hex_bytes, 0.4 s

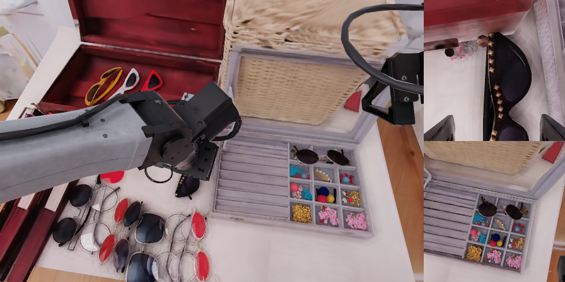R 255 244 209, -6 89 46, 99 0 12, 98. L -18 495 243, 9 94 34, 96 0 -28, 62. Camera 552, 5 86 50, 100 -6 0

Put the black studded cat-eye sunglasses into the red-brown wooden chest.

8008008008008008000007CA8008A57F57FF7E55E1
